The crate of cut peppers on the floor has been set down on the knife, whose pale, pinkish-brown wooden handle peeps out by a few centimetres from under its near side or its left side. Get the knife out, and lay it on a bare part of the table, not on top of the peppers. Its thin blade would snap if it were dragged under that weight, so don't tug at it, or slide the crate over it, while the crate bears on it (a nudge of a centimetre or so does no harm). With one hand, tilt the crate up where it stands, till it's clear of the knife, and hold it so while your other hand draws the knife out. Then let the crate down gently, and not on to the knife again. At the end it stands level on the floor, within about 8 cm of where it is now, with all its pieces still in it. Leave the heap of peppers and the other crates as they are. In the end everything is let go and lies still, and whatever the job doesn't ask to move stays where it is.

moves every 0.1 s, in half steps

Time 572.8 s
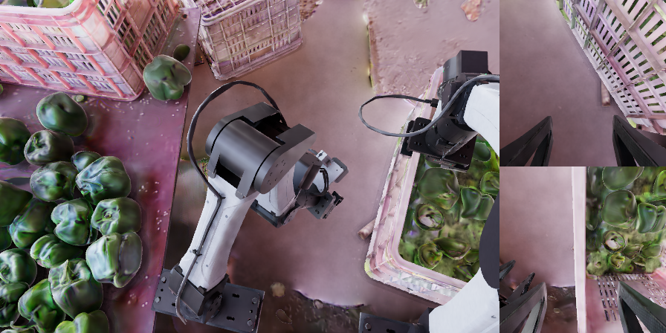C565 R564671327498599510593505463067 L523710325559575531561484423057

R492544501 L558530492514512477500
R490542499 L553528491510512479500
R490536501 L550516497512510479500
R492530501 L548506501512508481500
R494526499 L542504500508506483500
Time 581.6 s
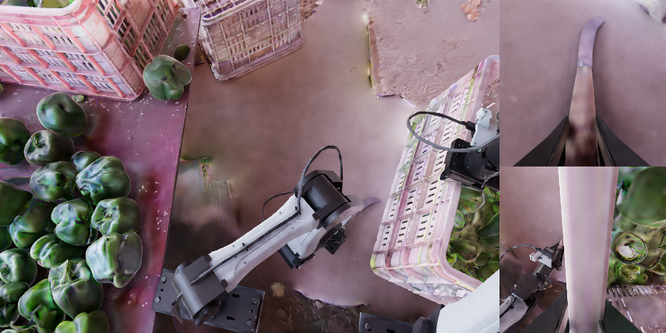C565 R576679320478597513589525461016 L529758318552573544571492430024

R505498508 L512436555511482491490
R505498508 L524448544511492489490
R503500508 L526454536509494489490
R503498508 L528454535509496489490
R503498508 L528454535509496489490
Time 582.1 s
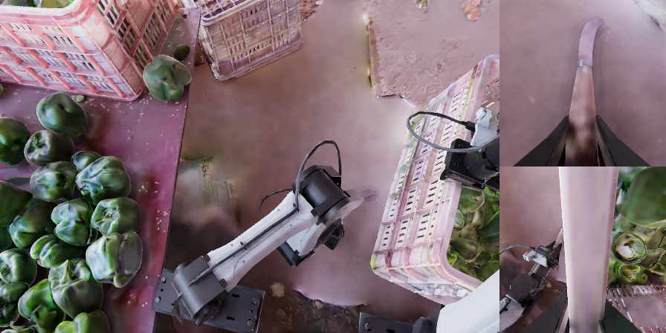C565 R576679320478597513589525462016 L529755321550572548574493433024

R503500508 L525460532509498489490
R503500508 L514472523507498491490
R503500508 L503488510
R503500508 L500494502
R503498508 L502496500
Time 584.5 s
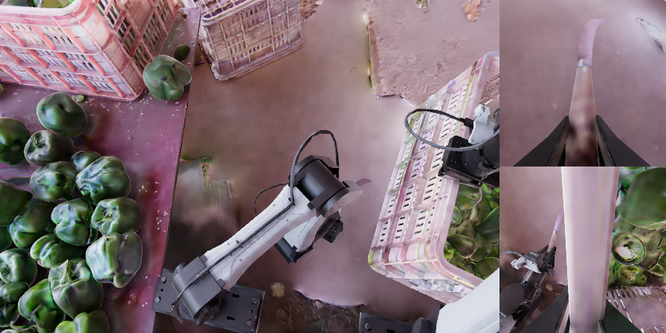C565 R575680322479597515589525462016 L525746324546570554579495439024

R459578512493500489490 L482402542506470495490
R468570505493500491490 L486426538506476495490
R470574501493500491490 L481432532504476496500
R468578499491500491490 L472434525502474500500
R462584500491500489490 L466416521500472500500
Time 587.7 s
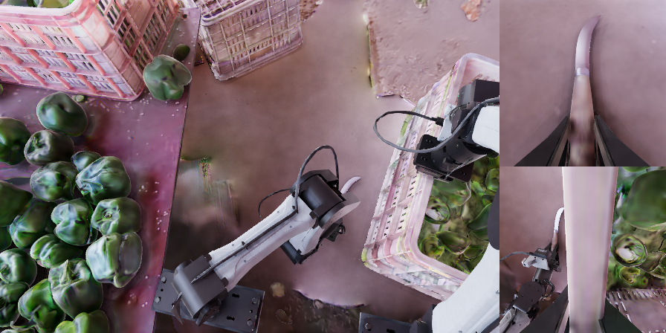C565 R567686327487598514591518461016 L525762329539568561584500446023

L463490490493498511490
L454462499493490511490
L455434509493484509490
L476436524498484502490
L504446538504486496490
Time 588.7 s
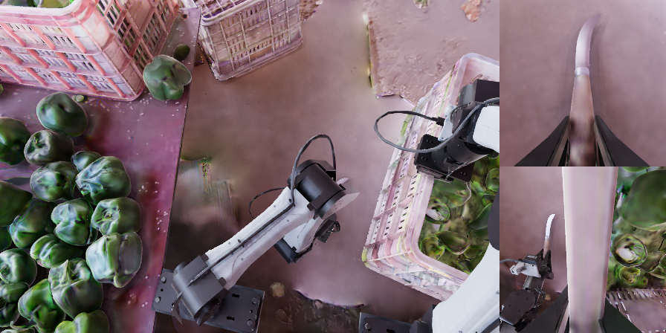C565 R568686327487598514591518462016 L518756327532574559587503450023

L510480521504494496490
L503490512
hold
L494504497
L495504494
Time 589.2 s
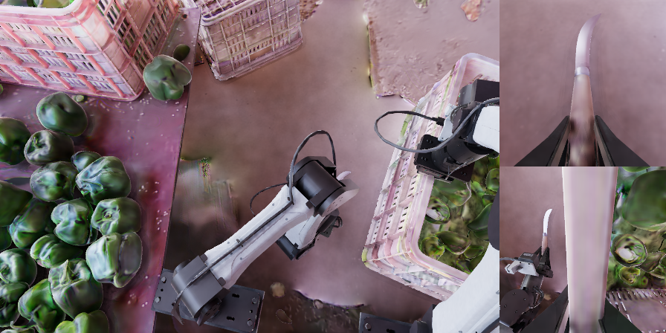C565 R568686327487598514591518462016 L519753330532572561588502452023

L498504496
L498504496
L498502496
L498502496
L498502496
L498502496
L498502496
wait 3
R494518501 L492478505500492500490
R488536503498500498490 L483456512500484502490
R480548506497500494490 L476430520502476502490
R475560509495500492490 L479410536504470500490
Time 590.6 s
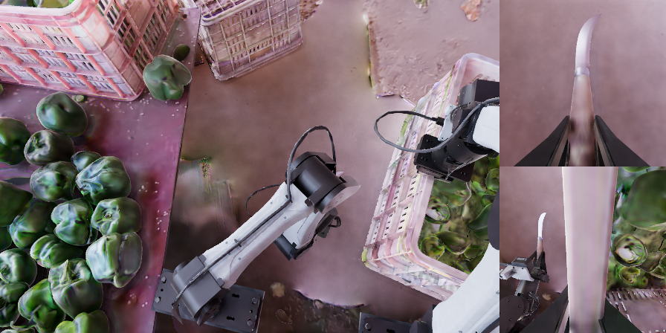C565 R567686327487598514591517462016 L515748329526574562590504457023

R471570509495500492490 L482412540506468497490
R467574509495500490490 L471418533504466500490
R467576507493500491490 L460424524502466502490
R467578507493502491490 L454426519500468504490
R468576505493502491490 L450424521502466504490
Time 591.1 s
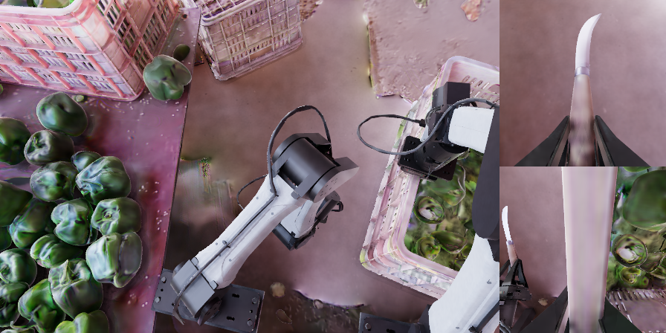C565 R562692329493599511592511462016 L510731334514573567597504475023

R472574503493502493490 L452420523502466502490
R474572503493502495490 L452422521502466504490
R476570502493502495490 L447424517502466504490
R478570502493502495490 L443426512502466504490
R480570500493502495490 L443428510501466506490
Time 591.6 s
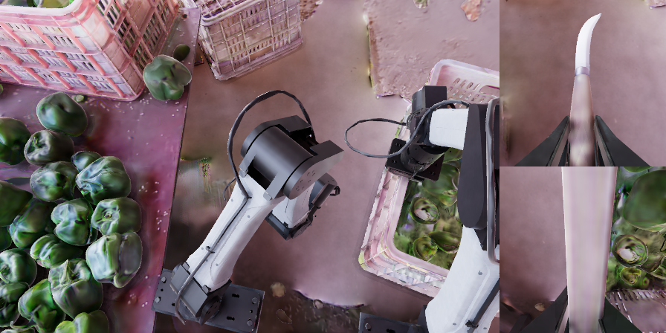C565 R559696330497600509592506462016 L502715337501572570600504494023

R480568500494502497490 L439428508503466506490
R482568498494502497490 L439426508503466506490
R482568498494502497490 L434430503501466506490
R484568498492502497490 L432432501501466508490
R485568495492502497490 L432432499501466508490
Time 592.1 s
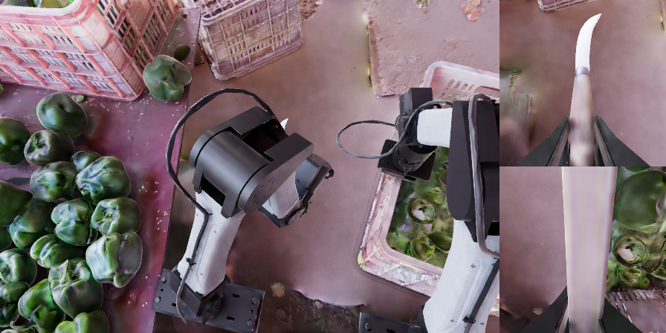C565 R557699331500600508593503463016 L493699340489569571599503513023

R485568493492502497490 L429434495501468508490
R489568489494502499490 L425436491501466508490
R491568487494502499490 L421436490501466508490
R493570487494502501490 L422438488499468510490
R495572486494502501490 L418440484499466510490
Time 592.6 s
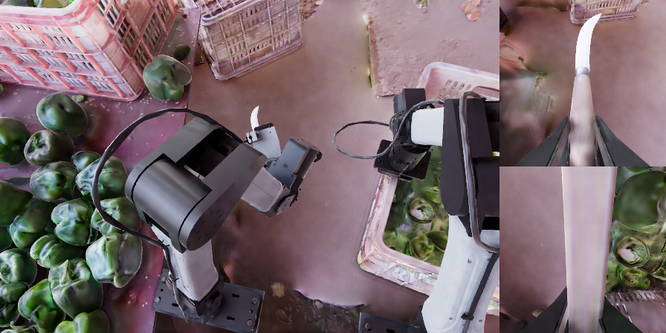C565 R556701332502600508593502463016 L482684341476567570595501531023

R497576486494502501490 L416442482499466510490
R496576484494504501490 L415446478497466508490
R498576482492504501490 L409450477497466508490
R498578480492504501490 L407454477495464509490
R498584480492504501490 L407460477495464509490
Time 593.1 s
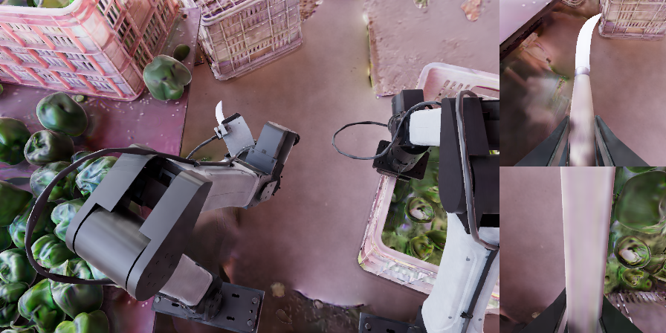C565 R555702333502600509593502463016 L467673340462566565586500551023

R498586480492504501490 L403468479493464507490
R498588480492504501490 L404472485494466505490
R498590480492504501490 L405472491496466504490
R498580480492504501490 L409476499496468502490
R498572478492504501490 L414480507496470500490
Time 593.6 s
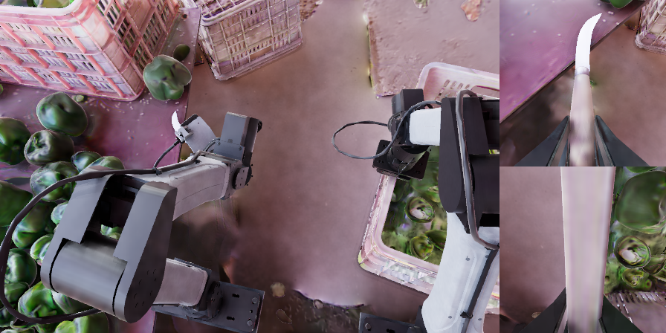C565 R555702333502600508593502463016 L447670337447567551571503570023

R498562478492504501490 L417480514496472498490
R498552478492504501490 L422478528498476496490
R498542478492504501490 L425482534496480496490
R498532478492504501490 L427488535492482497490
R498532478492504501490 L429500537490484497490
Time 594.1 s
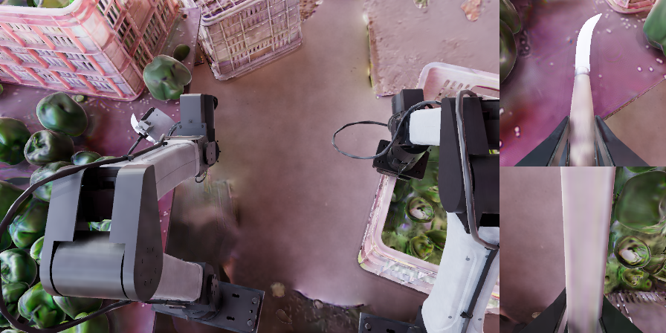C565 R555702333502600508593502463016 L430666341438568540554499584023

R498534478492504501490 L434506539490488497490
R498534478492504501490 L441510538490490497490
R498534478492504501490 L461508532492496497490
R498534478492504501490 L475514529492500497490
R498534478492504501490 L484522524494502499490
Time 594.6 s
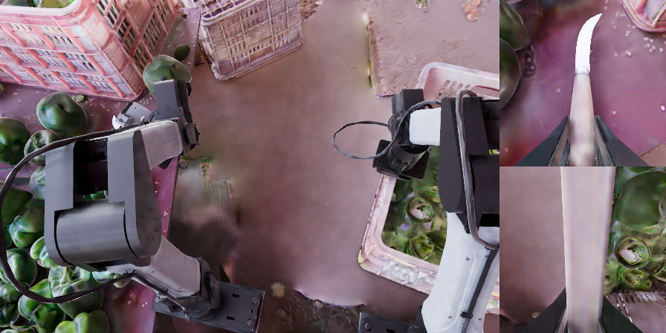C565 R555702333502600508593502463016 L420668345437570532546501589023

R498532478492504501490 L484528524494500499490
R498532478492504501490 L486524525
R498532480492504501490 L487514529
R498530480492504501490 L491512527
R498530480492504501490 L494518523
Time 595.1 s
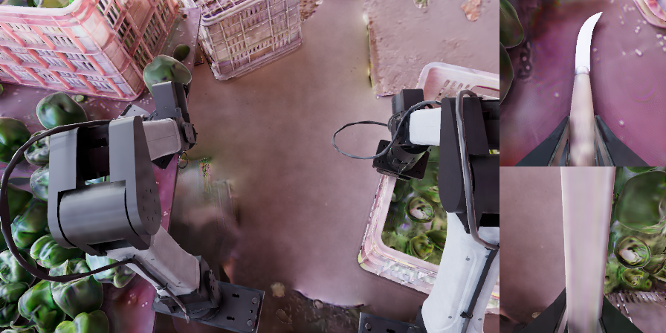C565 R555702333502600508593502463016 L417672346436571530544501590023

R498530480492504501490 L496524520
R498530480492504501490 L498528516496504498490
R498530480492504501490 L501528512494504497490
R498530480492504501490 L503528508492504497490
R498530480492504501490 L504528504489506495490
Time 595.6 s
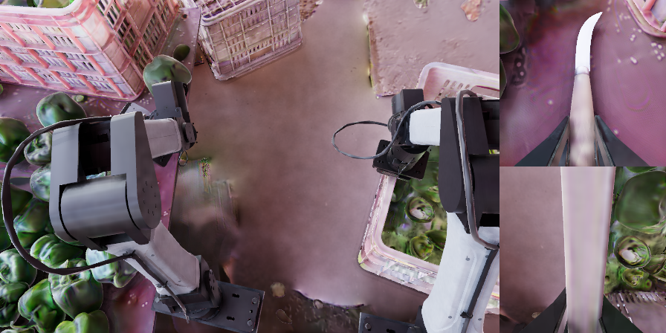C565 R555702333502600508593502463016 L416672348434568532543499590023

R498532480492504501490 L504528504489506495490
R498530480492504501490 L504528502489506495490
R498530480492504501490 L504528502489506495490
R498530480492504501490 L506528499489506493490
R498530480492504501490 L508528497489504493490
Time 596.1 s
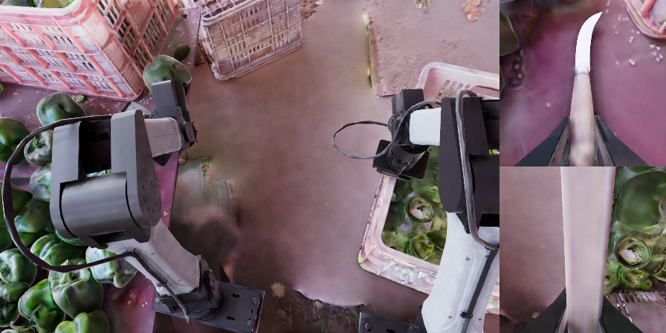C565 R555702333502600508593502463016 L416672348434568532543499590023

R498530480492504501490 L508528497489504493490
R498530480492504501490 L508528495489504493490
R498530480492504501490 L508528495489504493490
R498530480492504501490 L508528495489504493490
R498528480492504501540 L508522495489504493527
R498524482492504501540 L508518495489504493527
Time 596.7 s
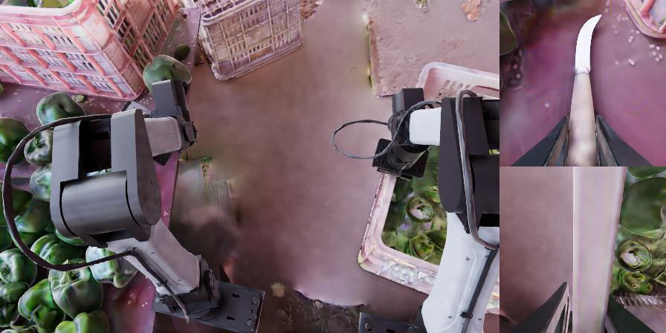C565 R555701337500599514594504466040 L416672349435569532544500590037

R502520476490506499536 L506512495489504493523
R506528437474512499509 L500498498492504497500
R505510413466516497500 L506480495494502497500
R507486411464518498500 L511466493494502499500
R507452409464518498500 L519442490
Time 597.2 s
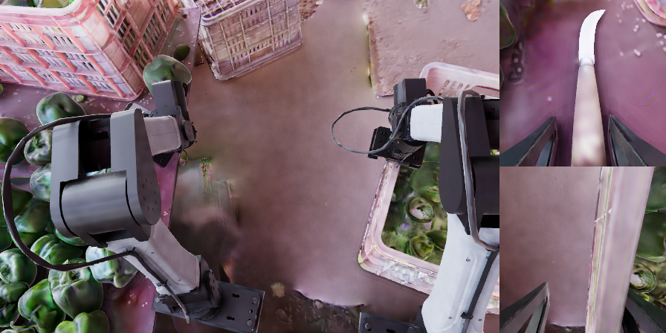C565 R555697343499597522595508470062 L417673347436571529544503590049

R509420409464518498500 L527422491
R510406401462518498500 L531404493502502500505
R511408390458518498500 L537398492502500500505
R514428376454520499500 L535406484
R515446366450520499500 L530414479
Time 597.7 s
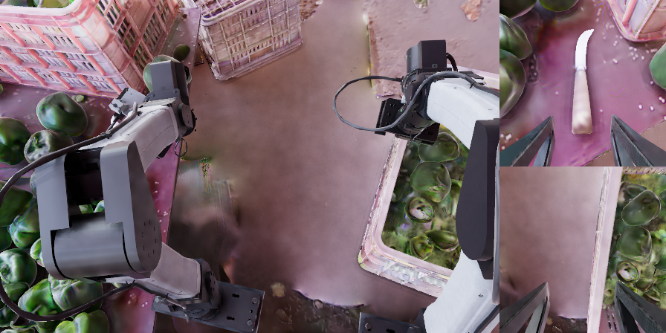C565 R555674346499596529595509472062 L422659346438572531546501589053

R513484370448520499500 L518440478
R512514378450520499500 L508460481498496504500
R513534388450520499500 L503474488499496506500
R514538394454520499500 L501474494501498506500
R514536398456520498500 L502472498503498506500
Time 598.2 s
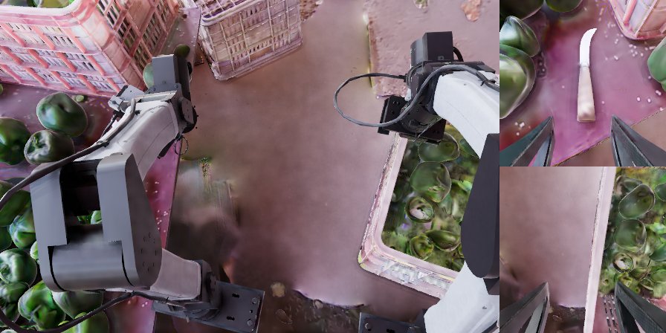C565 R554668342499597525596508472062 L424655344438573529546503589053

R514534402458520498500 L500472498505498506500
R513534406460520498500 L500472502505498506500
R509532413462518498500 L498478504504498504500
R507526425468516497500 L498488504
R506518441474510497500
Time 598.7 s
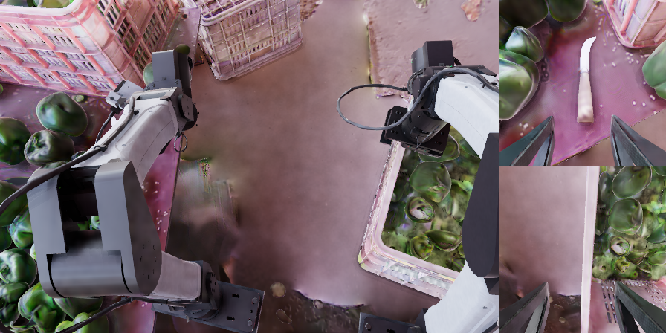C565 R555671334500599514594505465062 L424652344436571530545503589053

R504512455480506498500
R501508470486504499500
R500506480490502499500
R499504488
R499504494
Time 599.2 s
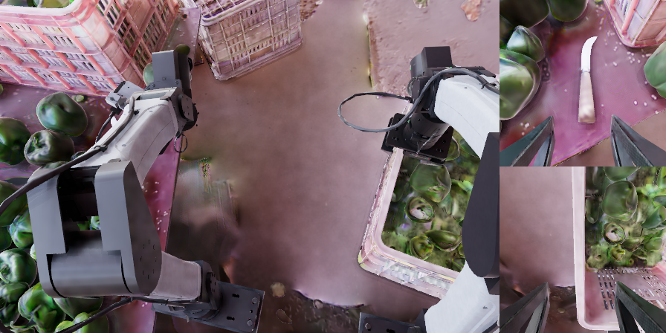C565 R556671330501600507592501462062 L424652344436571529545503589053

hold
hold
hold
hold
hold
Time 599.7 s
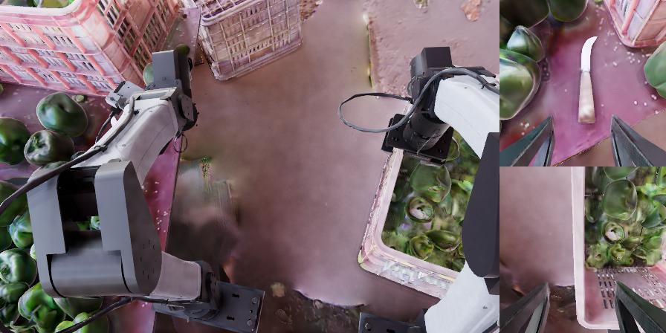C565 R556671330501600507592501462062 L424652344436571529545503589053

hold
hold
hold
hold
hold
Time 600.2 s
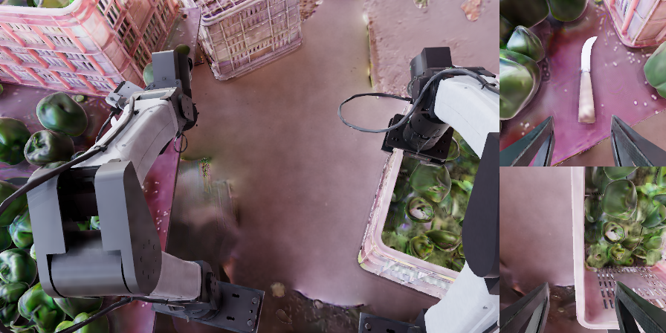C565 R556671329501600507592501462062 L424652344436571529545503589053

hold
hold
hold
hold
hold
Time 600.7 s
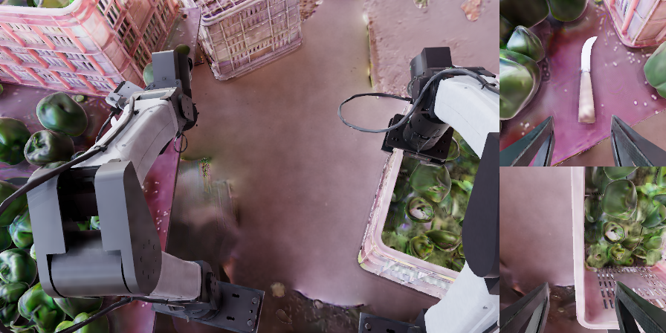C565 R556671329501600507592501462062 L424652344436571529545503589053

done
